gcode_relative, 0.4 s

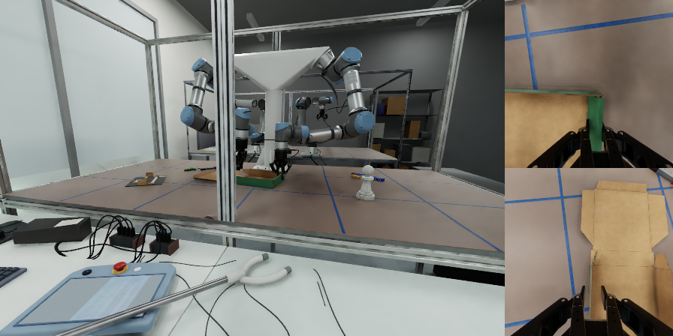R 544 -100 103, -9 -9 -99, -99 16 7, 34. L 424 119 29, 0 0 -100, 15 99 0, 24. Camera 1688 256 341, -95 -23 -20, -24 97 0

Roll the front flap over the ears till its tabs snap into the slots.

T1 G91 G1 X0.6 Y-0.1 Z4.7 A0.0 B0.0 C0.0 S34.4
T2 G91 G1 X0.0 Y-0.1 Z-1.0 A0.0 B0.0 C0.0 S23.3
